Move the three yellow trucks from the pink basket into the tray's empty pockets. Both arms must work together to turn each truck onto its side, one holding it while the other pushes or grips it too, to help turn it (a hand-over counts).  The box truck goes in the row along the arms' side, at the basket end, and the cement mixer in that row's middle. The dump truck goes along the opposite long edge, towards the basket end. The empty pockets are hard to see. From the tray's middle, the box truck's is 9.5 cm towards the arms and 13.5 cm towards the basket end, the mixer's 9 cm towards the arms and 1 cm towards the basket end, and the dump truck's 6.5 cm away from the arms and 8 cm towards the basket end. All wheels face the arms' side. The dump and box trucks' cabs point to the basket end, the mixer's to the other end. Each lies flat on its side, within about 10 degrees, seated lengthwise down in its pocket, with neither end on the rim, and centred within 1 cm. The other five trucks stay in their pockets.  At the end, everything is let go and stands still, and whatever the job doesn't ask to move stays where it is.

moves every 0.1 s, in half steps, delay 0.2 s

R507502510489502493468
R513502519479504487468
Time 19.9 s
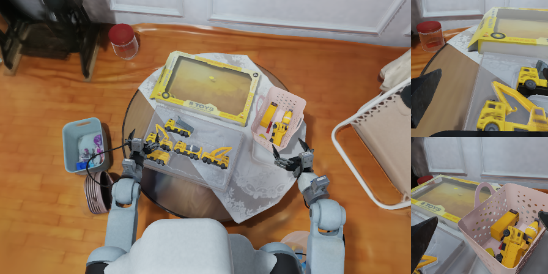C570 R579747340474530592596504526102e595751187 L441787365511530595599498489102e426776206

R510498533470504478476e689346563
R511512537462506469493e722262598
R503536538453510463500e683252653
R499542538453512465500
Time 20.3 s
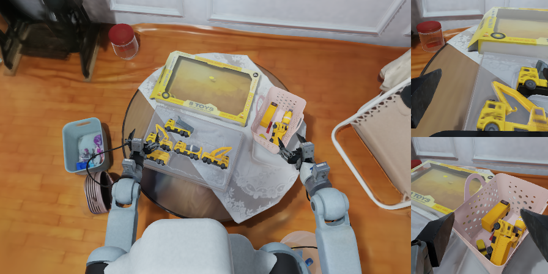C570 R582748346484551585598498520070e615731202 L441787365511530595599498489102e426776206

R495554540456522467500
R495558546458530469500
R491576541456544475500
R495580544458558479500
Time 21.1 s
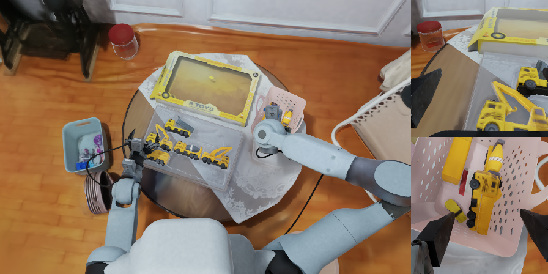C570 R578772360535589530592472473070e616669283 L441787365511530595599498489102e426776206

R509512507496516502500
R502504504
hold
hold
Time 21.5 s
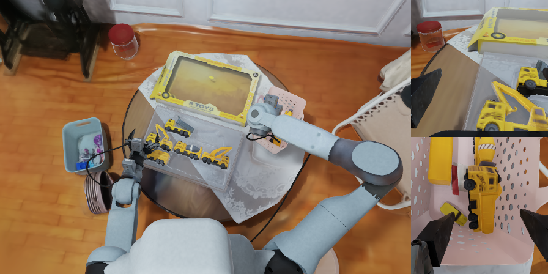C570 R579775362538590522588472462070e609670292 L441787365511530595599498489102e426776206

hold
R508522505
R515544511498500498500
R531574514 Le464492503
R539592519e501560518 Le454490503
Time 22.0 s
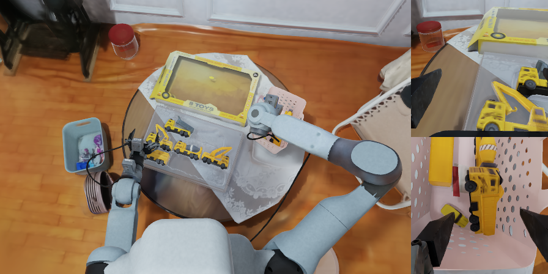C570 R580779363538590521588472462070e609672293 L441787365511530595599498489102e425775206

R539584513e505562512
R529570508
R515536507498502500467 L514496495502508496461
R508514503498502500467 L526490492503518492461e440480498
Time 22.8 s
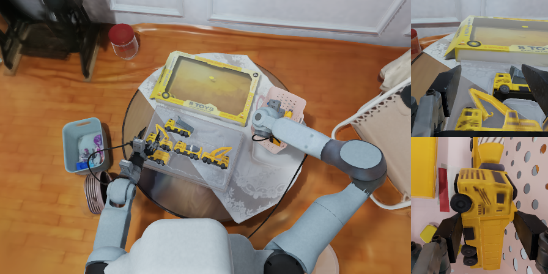C570 R588796367539590520587470462050e610683295 L453782361537522590593488465063e411771208

R497434510508494505490 L577460486503546480500
R495400518517486509490 L579462488503544480500
R482380531534468520490 L583460490501542480500
R464382535546454529490 L581462490497542480500
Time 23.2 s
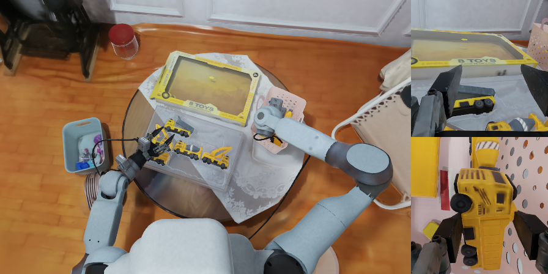C570 R588786368536590526590474464050e616682286 L470773357569511572572476435063e403770217

R453390509553448538490 L581460490495542480500
R439396490555442542490 L582460492495542482500
R431408467551442544490 L584462494493542482500
R426418453545442545490 L586462496491544483500
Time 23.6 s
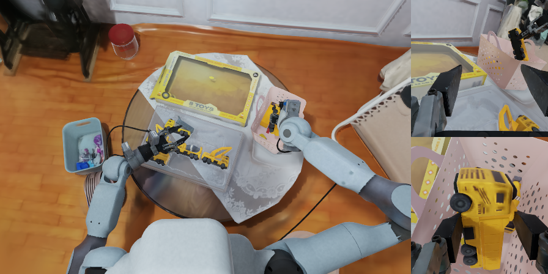C570 R579764374496577564600506498050e631685258 L487765353589501546544466417063e403771234

R426432443537442543490 L586464496489544483500
R428440441533442544490 L584466496487544485500
R432456443523438544490 L584470496485542487500
R434468445515434543490 L582472500485540487500
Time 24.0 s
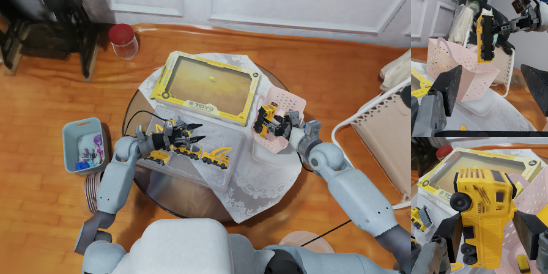C570 R560749363443546568582532547050e636694235 L506756350598490515509457410063e409770255

R443484462507436538490 L570480501489530491500
R446496474498440534490 L559490506492520495500e513468569
R465508492496458522490 L534498506494510498500e491470545
R480516503495476510490 L521508507496504504500
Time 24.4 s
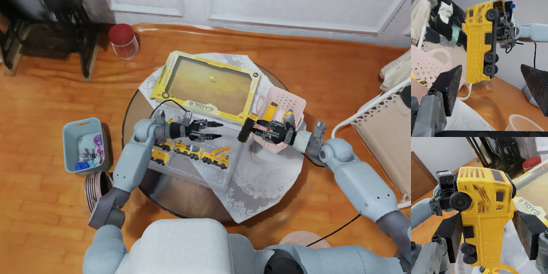C570 R543742354407517533537548580050e635691247 L521749348598481492483451414063e417766271

R496512506496492504490 L503508508
R502506506 L497506510
R504502504 L495506508
R502500504 L495506508
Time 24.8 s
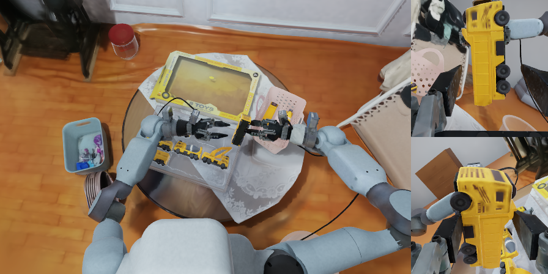C570 R540745354403513522526552582050e631688261 L524750348598482489481450415063e417764276

L493506509
L493506509
L492504507
L496502504
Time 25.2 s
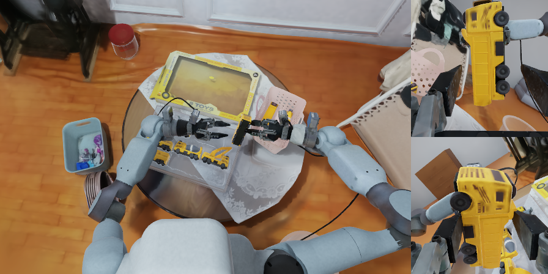C570 R540744354403513522526552582050e631688261 L524750349598483489482450415063e417764276

hold
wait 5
L524494498498504498500
L546488497498508498500
L556486492500506498500
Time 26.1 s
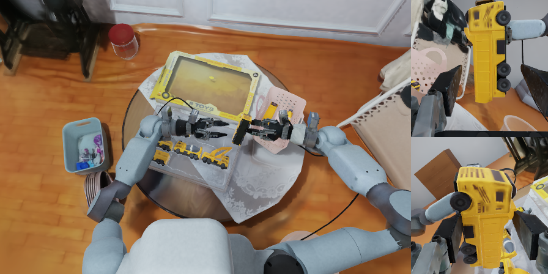C570 R541744354403513522526551582050e631688261 L524750350598483490482449416063e417763277

L546490495e503488520
L526498496500500500462e487484517
L512502493500502502462
L504504496500502502472
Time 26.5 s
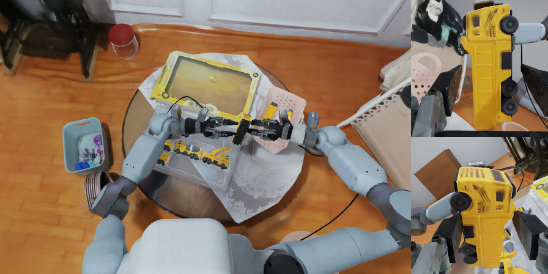C570 R541744354403513522526551582050e631689261 L533748349597481488480449416053e420762280

L502502498500500500489
L502500498500500500489
L502500498500500500489
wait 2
R500498498500498500516
R502498498500498500516
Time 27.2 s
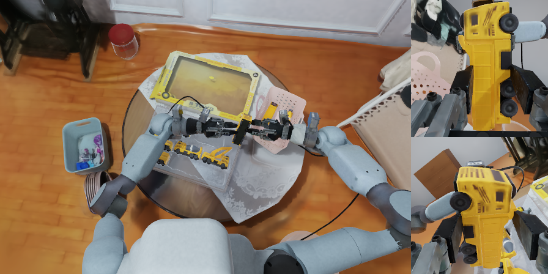C570 R541745355403513523526551582050e631689261 L533748348598482487480449416037e419761281

R510498497500500500513
R518498499 Le485486509
R546496493 Le483484511
R571494487
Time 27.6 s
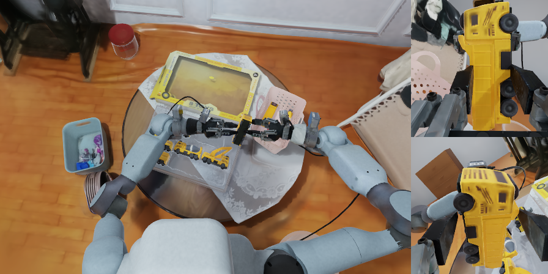C570 R542744354403513522525552582065e632689258 L534748348597481488479449417037e418760282

R591514515492534474500 L484512507509504517490
R595534543484564451500 L471522510518506533490
R578530557481570453483 L448548526534512556490
R561532570477566458483 L438578529545518573490e442378580
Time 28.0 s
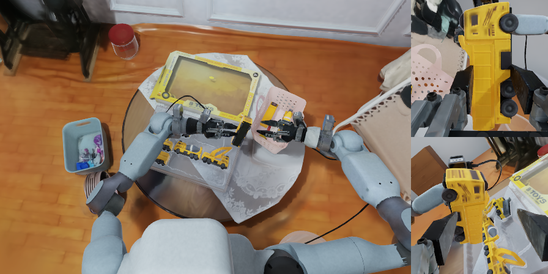C570 R561750357416533542554550568065e635690247 L531751349599495484484452414037e414754287

R558548582469564462487 L431594539548522579490e462368583
R554560586466562468500 L429608539546524577490
R548574587460562473500 L436618537544530575490
R548584587454566475500 L440620534543536573490
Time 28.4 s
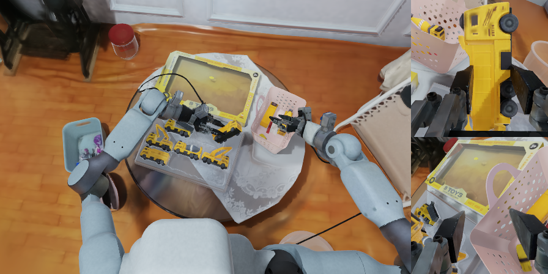C570 R576759373456563564589540521048e634690244 L518770356583552478490475404037e409734300

R544584579453564481500 L452608528543538565490
R539578573453562487500 L458602523540538559490e549424545
R532558552465546492500 L471576512529528542490e536440531
R521538537479528493500 L476552508520520529490
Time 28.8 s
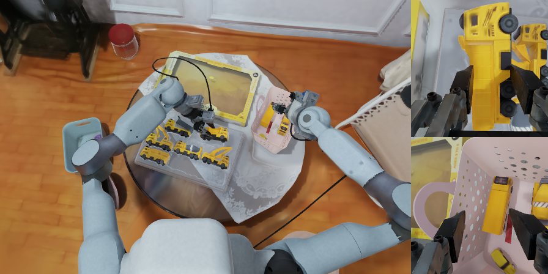C570 R583775387492587548590527466048e626680270 L509791362544589484471497404037e416720310

R517520517490514497500 L480528505509510513490
R507506508 L492510499
R506500502 L492502501
L490502503
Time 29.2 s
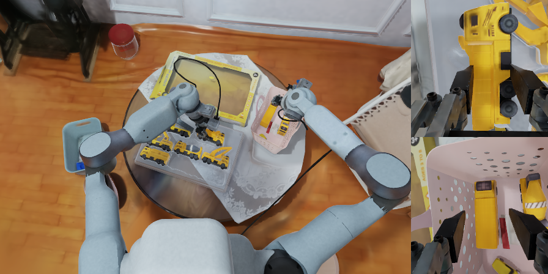C570 R586780391500591541586521453048e618678284 L508797363531594489462501407037e420715313

L490502501
L490502501
L492502503
hold
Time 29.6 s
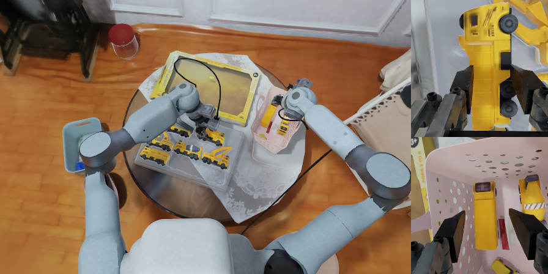C570 R586780391500591541586521453048e618678284 L507797363531594489463501407037e420714313

hold
hold
L502506500498500498490
L504512500
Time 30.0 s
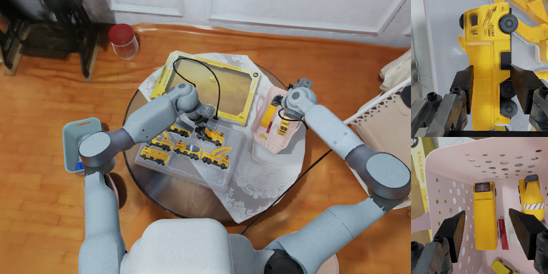C570 R586780391500591541586521453048e618679284 L507797363531594489462501407037e420714313

L504510500
L506510498
L504514498e502490504
L502518498e502490504
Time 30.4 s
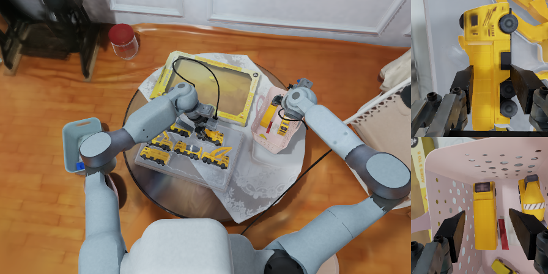C570 R586780391500591541586521453048e618679284 L507799364532594488463501407037e421714313

L498518500
L500514500
L502516498
L502518496
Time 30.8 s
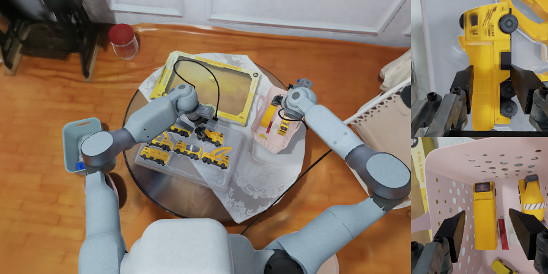C570 R586780391500591541586521453048e618679284 L507802364532594488463501407037e421714313

L502516496
L502512498
L502512498e504492504
L504508498e502490504
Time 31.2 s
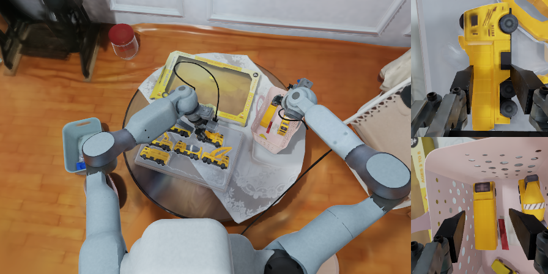C570 R586780391500591541586521453048e618679284 L507804364532594488463501407037e422715313

hold
hold
hold
hold
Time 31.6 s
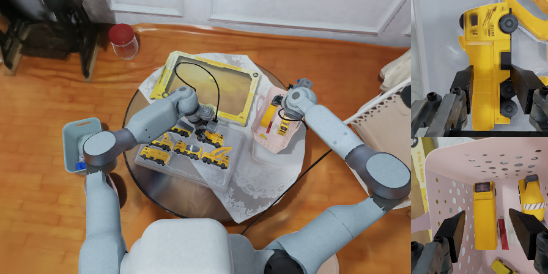C570 R586780391500591541586521453048e618679284 L507805363532594488462501407037e422714314

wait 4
R500514506 L500500500500500500514
R499528512502502500500 L500498500500500500512
R500556524 L500494500500500500509
R498578532e481556535 L500490500
R504584534e479566536 L498472498
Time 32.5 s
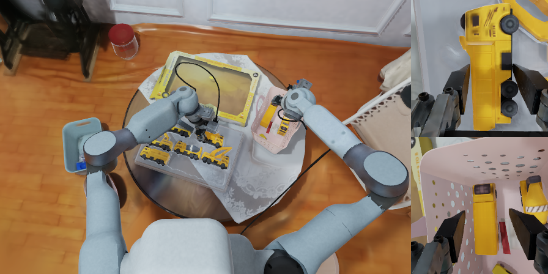C570 R585785394500591542585522453048e616682287 L507805363532594488463501407047e422713314

R500580532 L498456498
R500560528 L500442502
R502548522 L500438502
R503524514500502498476e493532509 L500450502
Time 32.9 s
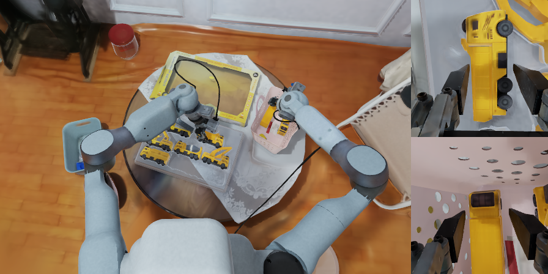C570 R585800400500591541585521452048e612691293 L507798363531594488463500407047e421710314

R500510506500500498476e500526500 L498464502e492468503
R496500504500500502483 L498484498e496474502
R498498502500500502487 L494496502
R498486502500500500487 L496502500
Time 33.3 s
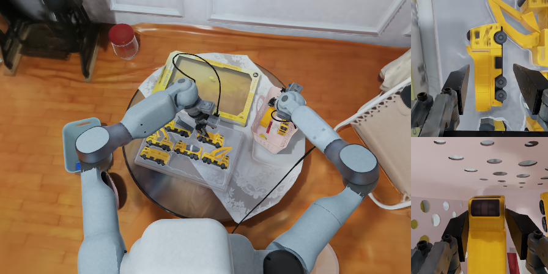C570 R586804401501591541585520452038e611695295 L508790363532594488463501407047e420705315

R498474502502500500487
R494430500500488500490
R492394495498476498490
R489376489499450492490e528450466 Le498486502
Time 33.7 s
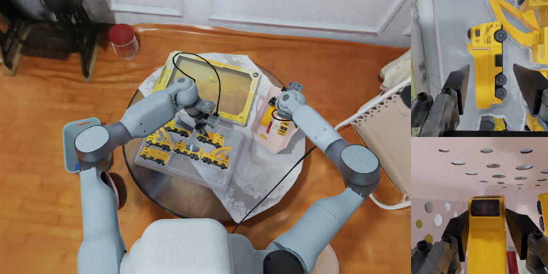C570 R586799400500592539587519454038e612692293 L507790363532594488463501407047e420704315

R480382475497428488490e510410473 Le498484502
R473402456495418484490 L496502502
R478414445498412478490
R486430417498404468490e433328483
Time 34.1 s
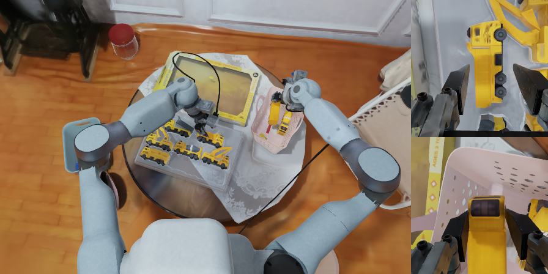C570 R581777397488593536599514495038e613675288 L507790363532594488463501407047e420703315

R489436399499402464490e455366461
R472450392504406466490 L502494498508506499519
R458464393506412470490 L502488496514514499519
R446476388508412471490e480422441 L503474482528530500514e465460492
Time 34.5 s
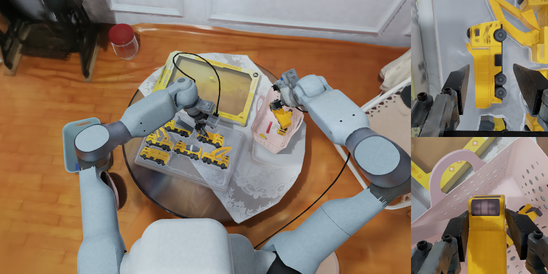C570 R576765383489595529580491559038e604649284 L507790364532594489461503408052e418701315

R444482386512412473490e475424438 L504464476540540501500e455452487
R445492378514412473490 L511454455546550501500
R443498376516412473490 L518452443544554501500
R439504378516412477490 L521450428540556499500
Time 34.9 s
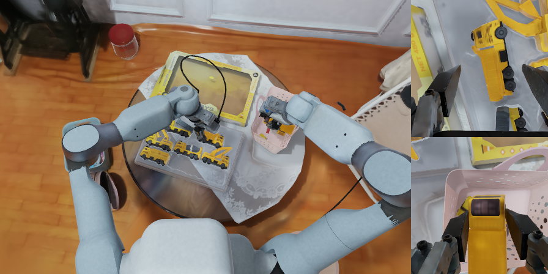C570 R564761362490594532526472592038e601636272 L508784361531595507440525424066e412694313

R439510380517412481490e515482437 L525448424538556497500
R444516386517412485490e524496444 L524448418532558496500
R440520390517410489490 L526450412528562494500
R445524402518410493490 L526454416521564490500e458494475
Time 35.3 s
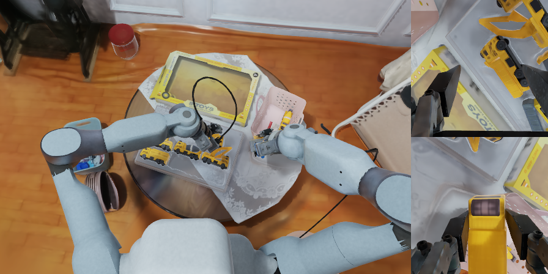C570 R552762340482592536461460583038e602631261 L513773349538590519417543463066e403687309

R449528407516410497490 L526460418515564489500e460506477
R454532421514412501490e539534491 L529466428509562483500
R457534431510412505490e549550507 L527474432503562482500
R462536451509418509490 L520486450499550486500
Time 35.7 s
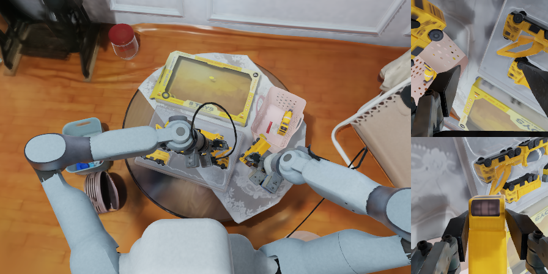C570 R540767320463588530418454533038e607634257 L520765333553584509415552510066e397686305

R470536470507426510490 L518490467497540486500
R479528487505448508490 L515498481497526490500
R486520499502468504490 L513504489498514494500
R494510500500486502490 L510502493498506496500
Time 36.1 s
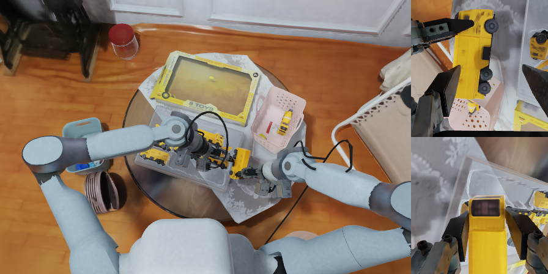C570 R534774311447584510416448485038e614642261 L523763326561579491427560534066e395689304

hold
hold
hold
hold
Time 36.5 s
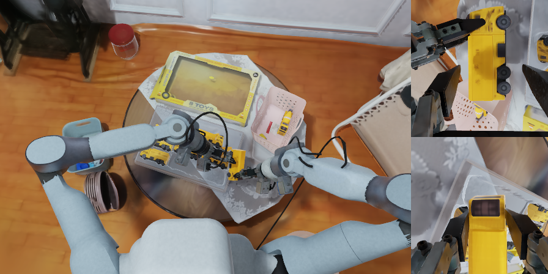C570 R533775311445584506417447480038e614645265 L525763325561578488429561535066e397690306

L512512497496502502500
L526524496494506504500
L530532494494506504500
L524532496494502504500
L520530497e527496514
L518526495e523494510
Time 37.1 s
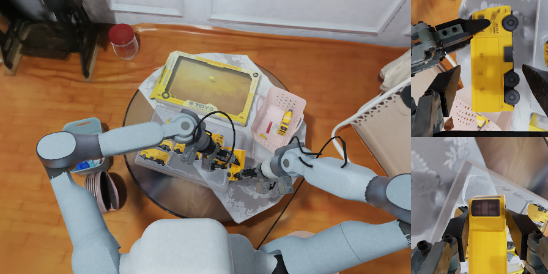C570 R533775311445584506417447480038e614645265 L530768324559579484429561535066e402691308

L506518498500500502469
L502508500500500500470
L500504502500500500478
L500502500500500500488e502492502
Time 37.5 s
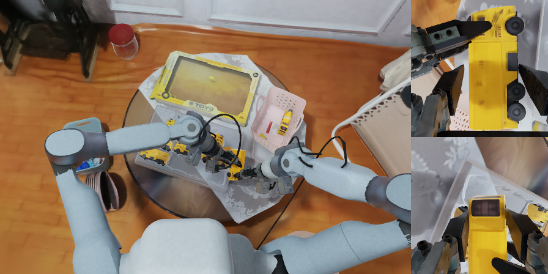C570 R533775311446584506417448480038e614645265 L532771324559579483428560535049e406691310

L500502500500500500488
L500502498500500500488
hold
hold
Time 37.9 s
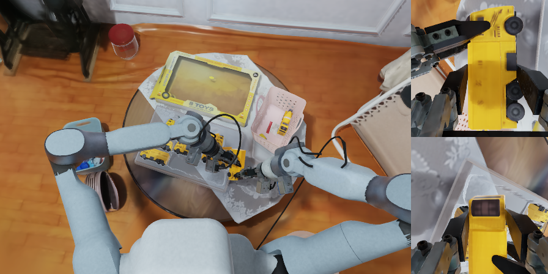C570 R534775311446584506417448480038e614645265 L532771324559579483429561535049e406691310

R500498500500500500517
R500496500500500500517
R504490500500500500514
R510488499 Le506482502
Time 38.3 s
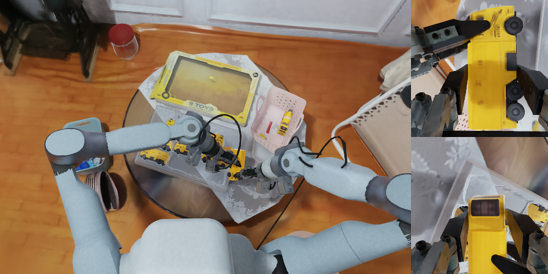C570 R533775311445583506417447480049e614645264 L532772324559579483428561535049e406690310

R528464498 Le506478502
R542442497
R563450540513518479500e460430445 L494496502494486506490
R580468576523534460500e433416467 L488494503491472511490
